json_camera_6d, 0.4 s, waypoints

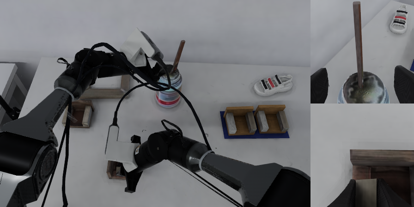R -91 181 751, -52 43 74, 6 -84 53, 16. L 15 -116 755, 77 -16 62, 52 72 -46, 60. Camera 762, 0 -56 -83
{"right": {"position": [-0.091, 0.181, 0.751], "rotation": [-0.850, -0.326, -0.414, 0.063, -0.843, 0.535], "gripper": 0.016}, "left": {"position": [0.015, -0.116, 0.755], "rotation": [0.368, -0.677, -0.637, 0.519, 0.719, -0.463], "gripper": 0.060}}

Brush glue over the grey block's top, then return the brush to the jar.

{"right": {"position": [-0.094, 0.180, 0.732], "rotation": [-0.834, -0.353, -0.424, 0.055, -0.819, 0.572], "gripper": 0.000}, "left": {"position": [0.020, -0.110, 0.747], "rotation": [0.360, -0.681, -0.638, 0.489, 0.720, -0.493], "gripper": 0.060}}
